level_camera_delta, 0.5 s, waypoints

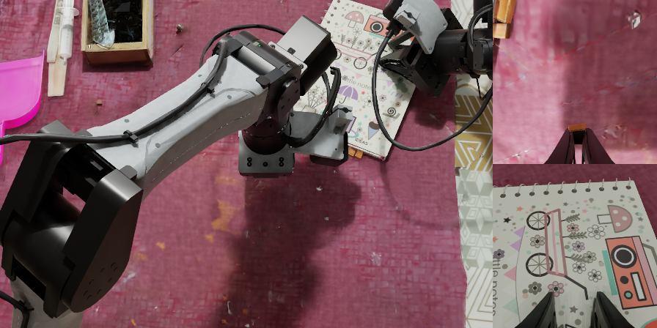R 154 815 482, -63 67 40, 51 -3 86, 29. L -20 809 326, 2 100 3, -3 3 -100, 8. Camera 840, -6 93 37, 100 6 0

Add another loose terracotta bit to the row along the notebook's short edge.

R498525483493499497501 L535501500500547501492
